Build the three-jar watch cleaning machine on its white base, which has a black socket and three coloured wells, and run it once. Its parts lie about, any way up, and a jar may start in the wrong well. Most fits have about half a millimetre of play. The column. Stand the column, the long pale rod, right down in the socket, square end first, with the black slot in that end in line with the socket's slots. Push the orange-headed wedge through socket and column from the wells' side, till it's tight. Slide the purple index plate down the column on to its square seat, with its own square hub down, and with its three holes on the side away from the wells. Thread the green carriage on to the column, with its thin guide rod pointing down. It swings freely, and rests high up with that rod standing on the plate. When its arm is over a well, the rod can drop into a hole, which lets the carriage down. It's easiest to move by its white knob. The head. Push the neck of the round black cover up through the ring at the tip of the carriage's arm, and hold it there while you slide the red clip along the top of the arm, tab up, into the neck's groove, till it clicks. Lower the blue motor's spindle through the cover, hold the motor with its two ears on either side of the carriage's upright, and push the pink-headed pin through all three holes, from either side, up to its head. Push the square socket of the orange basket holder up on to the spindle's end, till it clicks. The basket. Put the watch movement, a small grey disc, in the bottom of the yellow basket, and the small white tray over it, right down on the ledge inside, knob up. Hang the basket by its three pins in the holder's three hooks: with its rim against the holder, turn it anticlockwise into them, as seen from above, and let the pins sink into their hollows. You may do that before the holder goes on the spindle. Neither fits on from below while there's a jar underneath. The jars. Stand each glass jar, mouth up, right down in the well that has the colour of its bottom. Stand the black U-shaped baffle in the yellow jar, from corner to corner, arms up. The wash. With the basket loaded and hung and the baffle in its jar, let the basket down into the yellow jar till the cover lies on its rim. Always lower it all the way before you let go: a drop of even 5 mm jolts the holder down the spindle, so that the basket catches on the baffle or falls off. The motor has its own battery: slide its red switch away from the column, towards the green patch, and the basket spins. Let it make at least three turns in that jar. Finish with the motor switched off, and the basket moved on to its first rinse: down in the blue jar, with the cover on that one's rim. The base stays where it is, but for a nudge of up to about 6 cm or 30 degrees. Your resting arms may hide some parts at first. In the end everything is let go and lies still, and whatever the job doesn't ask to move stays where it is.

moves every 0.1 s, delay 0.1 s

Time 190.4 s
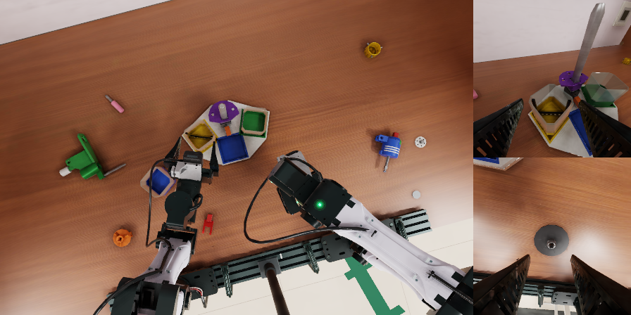C588 R537707239500600504592499540061 L475699269512525596599498488083

R502505495497501499500
R501502497
R501501498
R501501499
hold
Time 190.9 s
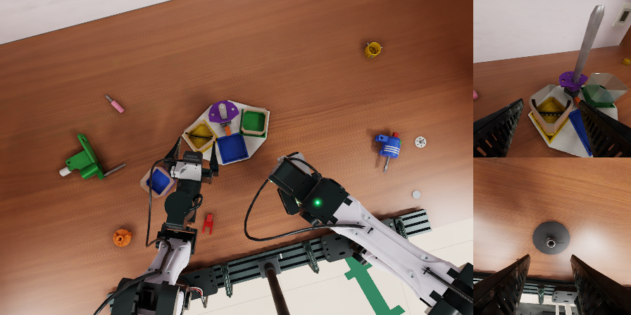C588 R538709237501600501592499539061 L475699269512525596599497488083

R501501499
R501501499
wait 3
R500511499500500500485
R499522500500500500485
R500527499499500499493
R501526498
R501520498
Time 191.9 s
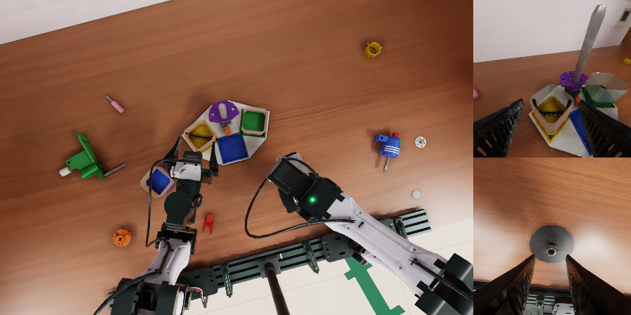C588 R537716238500600501592499539046 L475699269512525596599497488083

R501516498
R500508499
R500503499
hold
hold
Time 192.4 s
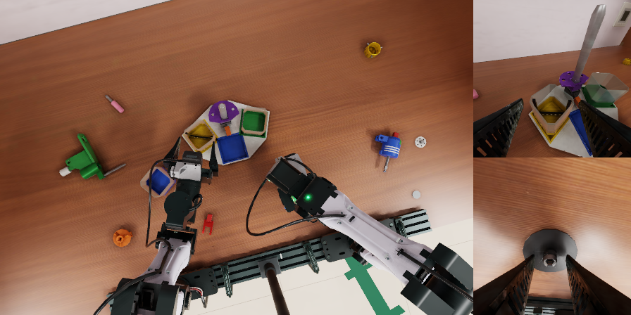C588 R538721237501600500592499539046 L475699269512525596599497488083

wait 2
R498500500501499500464
R498499500501499500464
R499499501501500500484
R499499501501500500491
R499499501501500500491
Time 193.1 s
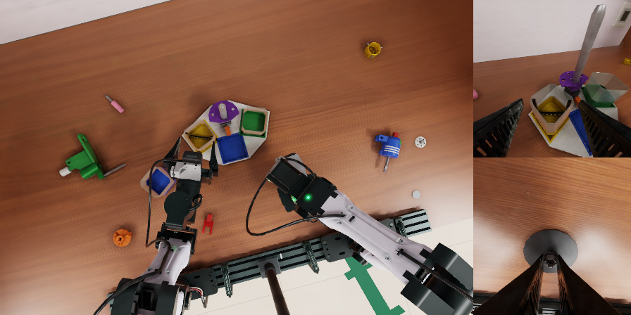C588 R538721237501600501592499538020 L475699269512525596599497488083

R499499501501500500491
R494484505502500503490
R490469509504499505490
R485454515505501506490
R480444521506504507490
R472447534504509505490
R467454544502513502490
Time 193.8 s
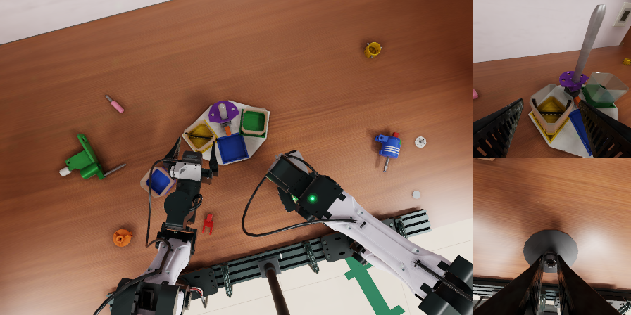C588 R536709239500600501593499536020 L475699269512525596599497488083

R462457552502515502490
R463458553501516502490
R463462557502519503490
R463468562503521503490
R466481564502522502490
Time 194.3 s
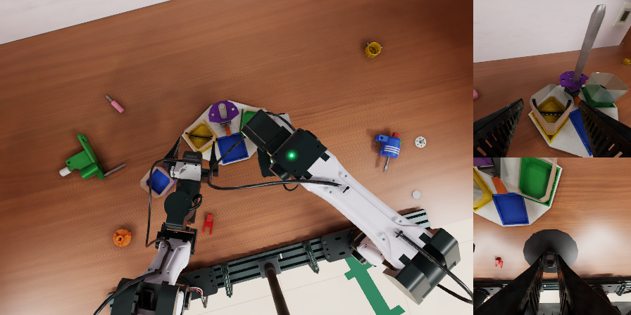C588 R521693260500600501599500517020 L475699269512525596599497488083

R470489565501523502490
R476499556502520502490
R482504545502516502490
R491512522500510500490
R497519508499505499490
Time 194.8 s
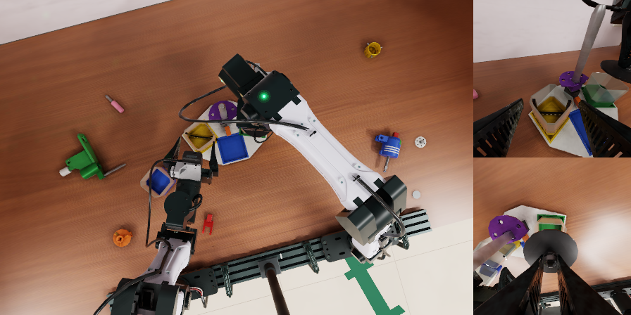C588 R511694282500600501600500492020 L475699269512525596599497488083

R500513502
R502509500
R501505500
R501504501
R501503501
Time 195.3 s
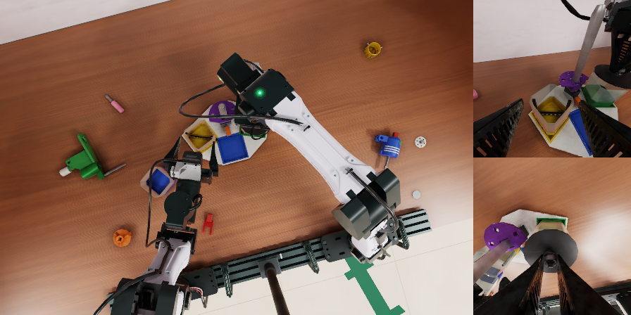C588 R511697283501600500599499489020 L475699269512525596599497488083

R501503501
R501503501
R501503501
R501503501
R501503501
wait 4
R502504502500501500490
R503507504500502500490
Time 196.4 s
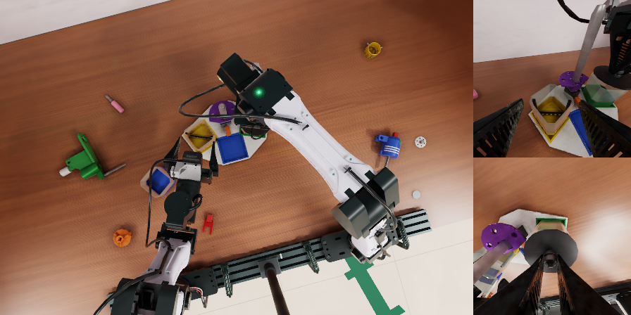C588 R511698283501600500599499489020 L475699269512525596599497488083

R503510503
R502510501
R501507499
R501504498
hold
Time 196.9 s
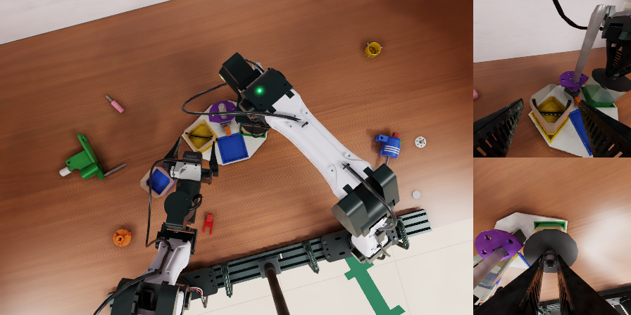C588 R512701285501600500599499487020 L475699269512525596599497488083

hold
hold
hold
hold
hold
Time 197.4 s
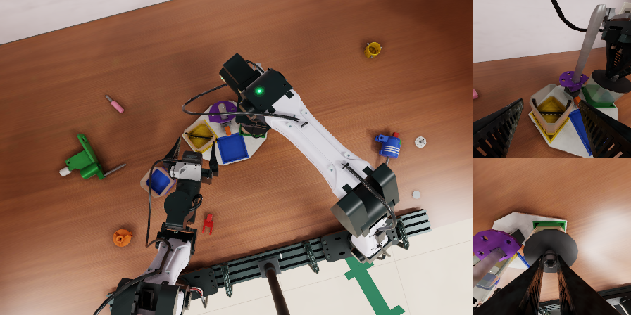C588 R512701284501600499599499487020 L475699269512525596599497488083

hold
R498500500 L490482502498503504507
R496502499 L479465504496506508507
R495498501501500501519 L467436505498512511508
R494495502502500502519 L465421506498517513505
R495494502502500502512 L461437501493523515500
R494493502 L459454500490527517500
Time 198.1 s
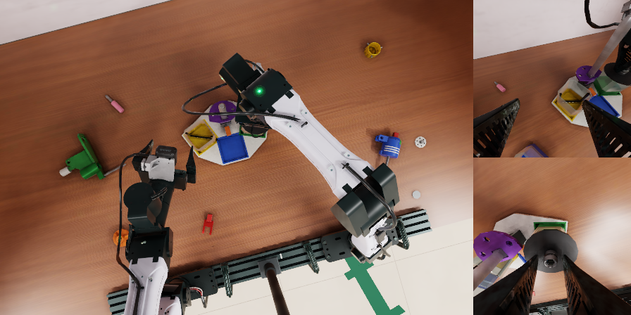C588 R512701285501600500599499486037 L459689265513548587599502485094

R496486501 L456479500488530519500
R496479500 L454495501489531520500
R496479500501499501500 L449509500488531521500
R497482500501499501500 L443515500488530523500
R496487500 L440517501488531523500
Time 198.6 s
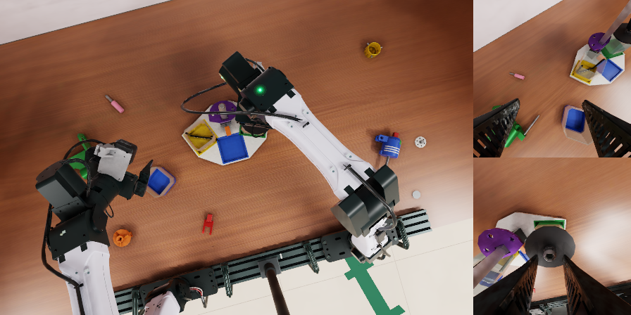C588 R512699284502600499599498486037 L437686260524574562590506457094

R496490501 L438521500487531523500
R495490502 L436524498486530524500
R495490502 L434527496484529524500
R495490502 L433527494482527523500
R495490502 L432527493481526522500
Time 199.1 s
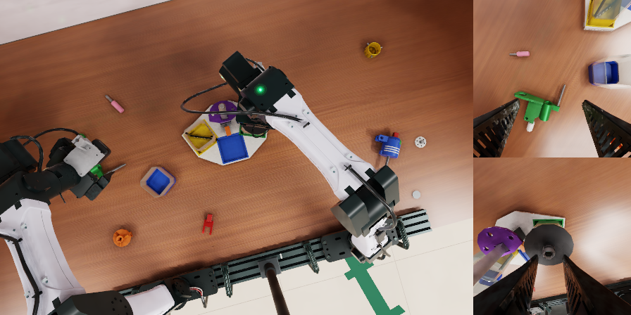C588 R512698284502600499599498486037 L414694257522591534569509429094

R495490502 L443529494484522519500
R495490502 L453530496488518517500
R495490502 L475532495490512510500
R495490502 L489533494492508504500
R495490502 L495522498496504501500
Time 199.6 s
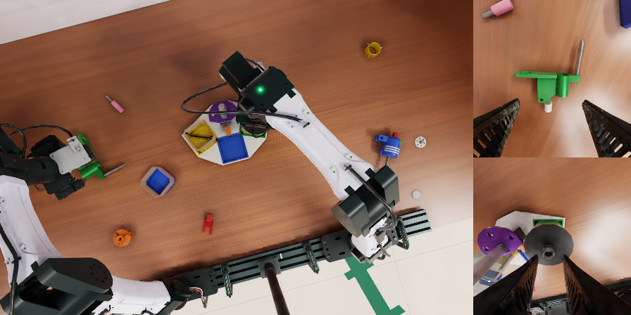C588 R512698284502600499599498486037 L397704255509599514551508414094

R495490502 L500515499498502500500
R495490502 L500511500
R496492502 L500510500
R497495501 L500508500
R499496500 L500508500
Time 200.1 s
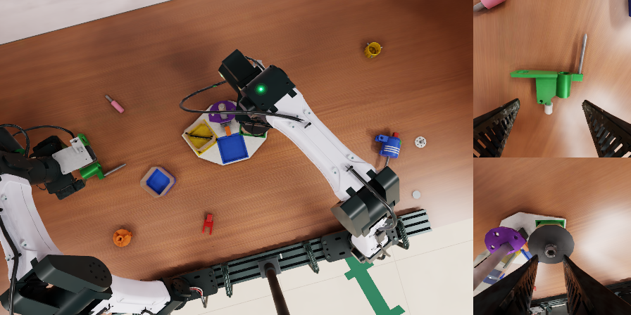C588 R512697285501600500599499486037 L396706254508599513550507414094

R499497500 L500508500
R499497500 L499508501
R499497500 L499507501
R499497501 L499507501
R499497501 L499507501
R499498500 L499507501
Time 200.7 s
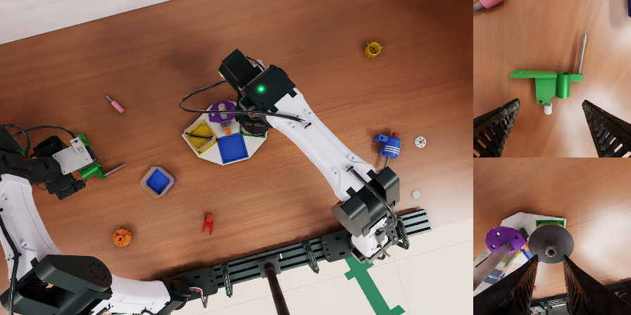C588 R512696285501600500599499486037 L396706254509599513550507413094

L499507501
L499507500
L500507500
L500507500
L501507500
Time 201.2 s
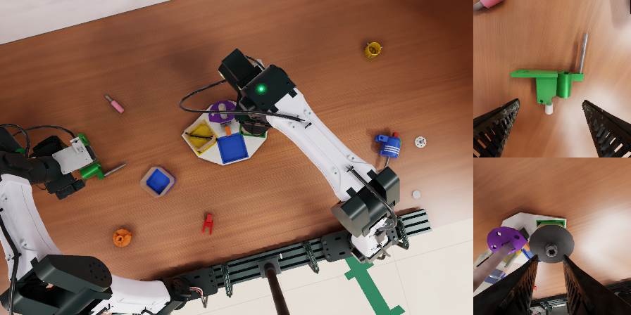C588 R511696285501600500599499486037 L396706255508599513549508413094

L501507500
L501506500
L501507500
L501506500
L501506500
L501506500
L501506500
L501506500
L501505500
L501503500
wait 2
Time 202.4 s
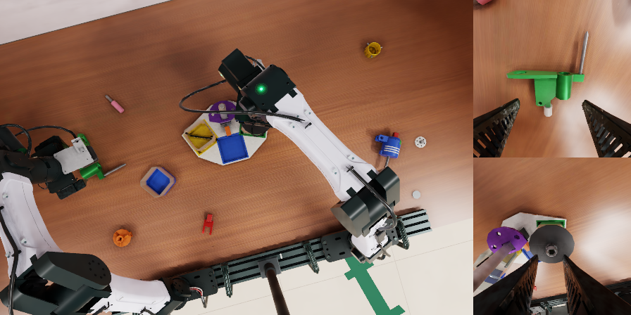C588 R511696285501600500599499486037 L396708254509599512549506413094

L501513501
L501524501
L504529500
L506527499497501498500
L504521499
L502518499
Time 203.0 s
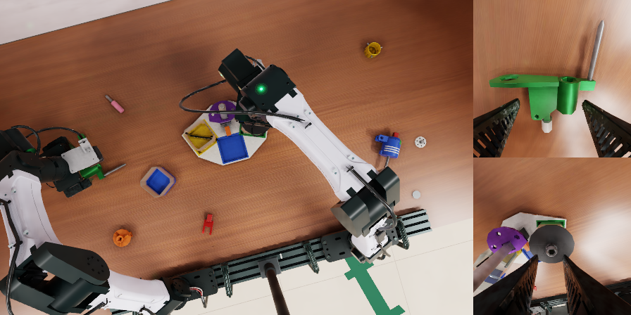C588 R511696285501600500599499486037 L396717255509599512549506413094

L501512499
L502507499
L502502500
L502501500
L502501500
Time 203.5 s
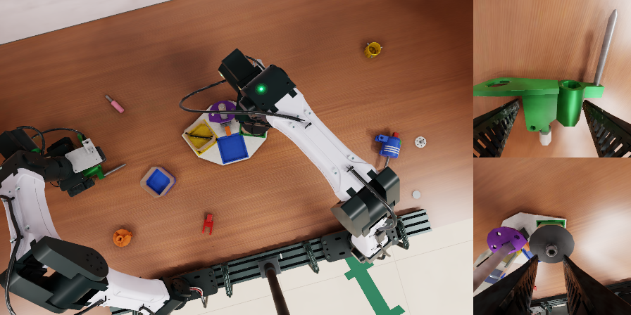C588 R511696285501600500599499486037 L396720255509599511549505413094

L502501500
L502501500
L502501500
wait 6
R506487494507497500511 L500498501501499500467
R511474488515495501511 L499497502501499500467
R506457485524492503505 L499497502501499500484
R500447486529490503500 L499496502501500500491
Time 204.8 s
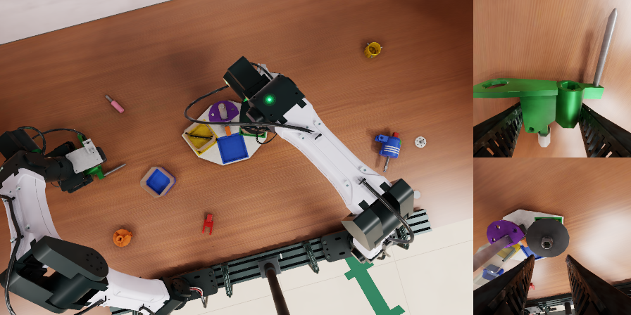C588 R513691281497600508599503488047 L396721255509599511549505413071

R482445488531487501500 L499496502501500500491
R468446490531487499500 L500496502501500500490
R454459493529486496500 L496477506504500502490
R447465498529487496500 L493458511506499505490
R444464510529490501500 L498445516507496502490
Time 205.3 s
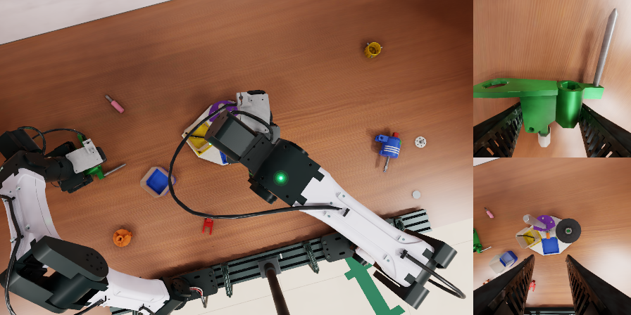C588 R500668272484589542599511512047 L396720254509599511549505413071

R443467518527492505500 L502435521508493499490
R452477524522495506500 L511443528506484494490
R460485523518496505500 L520456534504477489490
R474498521512498501500 L525465537503471485490
R482509519507500498500 L528474536501468481490
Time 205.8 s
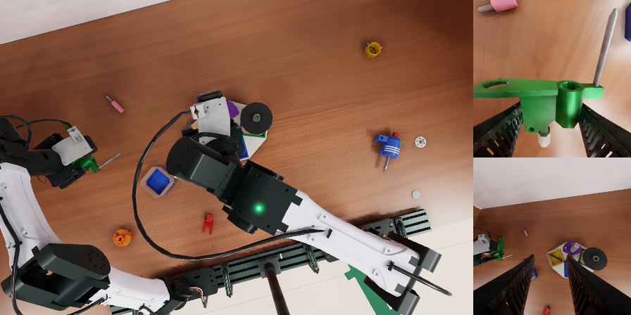C588 R480654276466570563594520528047 L399705259515598511561500421071

R489512515503501496500 L529475534500466480490
R492510512502501497500 L529471535501466480490
R493506510503501498500 L530467535501466480490
R493504508503501498500 L531467535500466480490
R494504508502502498500 L531467535500466479490
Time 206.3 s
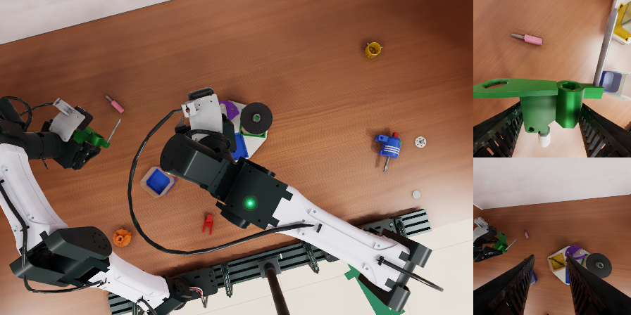C588 R477655277466568564594518530047 L408699268531594515584480450071

R495505508502502498500 L532468534499466478490
R495504509502502498500 L533468534499466477490
R495505509502502498500 L534469534498467477490
R494505509502502498500 L537471533496468476490
R494505508502502498500 L540473532494469475490
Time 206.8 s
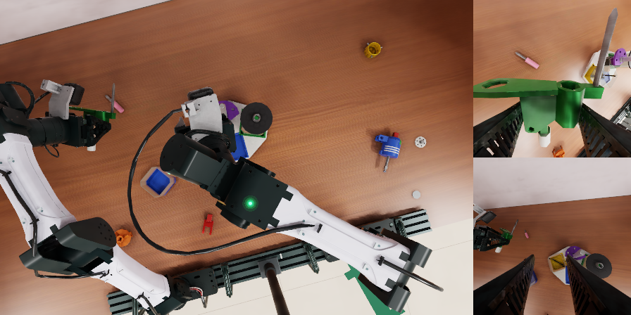C588 R477655277466568564593518531047 L418692279543586526590459487071

R494505508502502498500 L543480529490470473490
R495506508502502498500 L545486527487471472490
R495506509502502498500 L546490525485473471490
R495506509502502498500 L547492524484474470490
R495506508502502498500 L548485522485474470490
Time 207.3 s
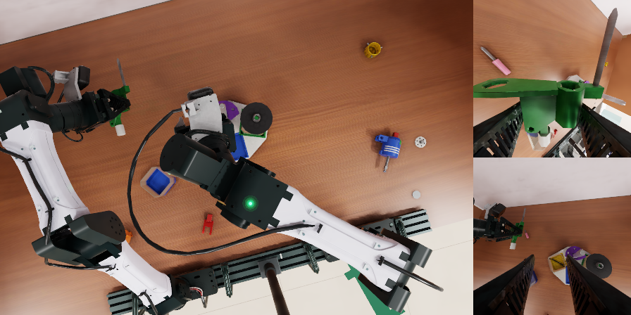C588 R477655277466568565593518531047 L433690288555577531574437524071

R494506508502502498500 L547477522486475471490
R495506508502502498500 L547472518484476471490
R495506509502502498500 L546465516485477471490
R495506509502502498500 L544461509483478470490
R495506508502502498500 L543454503482480470490
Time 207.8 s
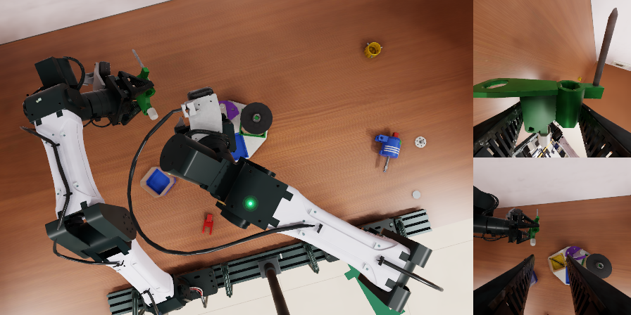C588 R477655277466568565593518531047 L448694296567566534541429557071

R494506508502502498500 L541446497482483470490
R494506508502502498500 L539442493482486470490
R495506508502502498500 L538442489482488470490
R495506509502502498500 L537443487482489470490
R495506509502502498500 L536445486482490471490
